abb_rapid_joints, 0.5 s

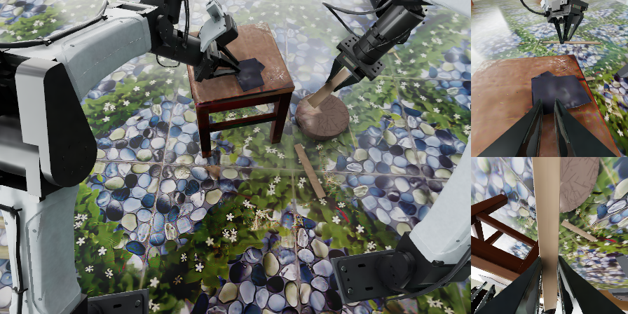R joints -6 123 104 -72 -19 46, 417 -279 237, 2 32 -95, -79 -58 -21, 24. L joints -22 139 118 -36 53 51, 474 -43 264, 0 -86 -51, -100 -1 0, 20. Camera 67 18 677, 40 -7 -92, -14 -99 2
T_ROB_R: MoveAbsJ [-5.7,123.1,104.0,-71.6,-18.8,45.9], vmax, fine, tool0;
T_ROB_R: g_MoveTo 24.1;
T_ROB_L: MoveAbsJ [-21.5,139.4,117.7,-35.9,53.0,51.3], vmax, fine, tool0;
T_ROB_L: g_MoveTo 19.9;

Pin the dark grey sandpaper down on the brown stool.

T_ROB_R: MoveAbsJ [-6.0,126.1,94.7,-55.5,-4.3,34.9], vmax, fine, tool0;
T_ROB_R: g_MoveTo 0.0;
T_ROB_L: MoveAbsJ [-21.6,140.7,117.1,-37.2,51.3,51.1], vmax, fine, tool0;
T_ROB_L: g_MoveTo 20.0;
